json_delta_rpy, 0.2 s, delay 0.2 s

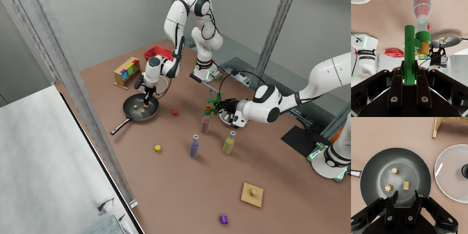R 549 -492 67, 13 -17 -98, -83 -56 -1, 56. L 341 -59 267, -1 -86 -52, 100 0 -1, 21. Camera 1019 443 1100, -39 -52 -76, -80 61 0

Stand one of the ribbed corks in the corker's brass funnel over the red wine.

{"right": {"position": {"x": 0.5, "y": -0.8, "z": -9.9}, "rotation": {"roll": -0.3, "pitch": -0.1, "yaw": 0.1}, "grip": 0.63}, "left": {"position": {"x": 0.6, "y": 0.2, "z": -2.3}, "grip": 0.00}}
